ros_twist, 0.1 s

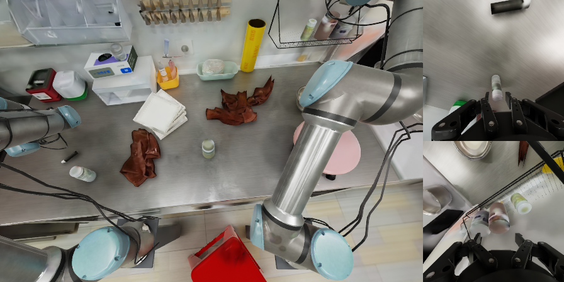R 920 -539 332, 46 -28 -84, 48 87 -2, 87. L 491 770 80, 38 32 -86, -64 77 0, 44. Camera 77 10 746, 43 1 -90, 1 -100 0

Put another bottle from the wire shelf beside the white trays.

right_twist: {linear: {x: 0.000, y: 0.000, z: 0.000}, angular: {x: 0.00, y: 0.00, z: 0.00}}
right_gripper: {position: 0.088}
left_twist: {linear: {x: 0.000, y: 0.000, z: 0.000}, angular: {x: 0.00, y: 0.00, z: 0.00}}
left_gripper: {position: 0.003}
